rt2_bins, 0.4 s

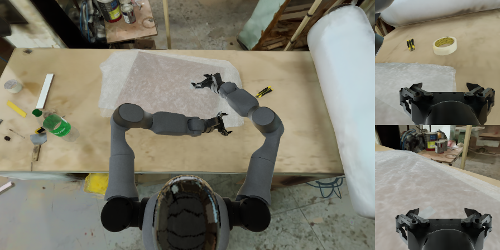R 812 -69 42, 67 54 -51, 63 -78 0, 102. L 494 -269 30, 33 -78 -54, -94 -24 -23, 102. Camera 18 4 1076, 40 -1 -92, 1 -100 1

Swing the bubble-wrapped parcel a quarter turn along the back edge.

0 145 129 128 129 126 136 0 155 115 129 126 128 143 1
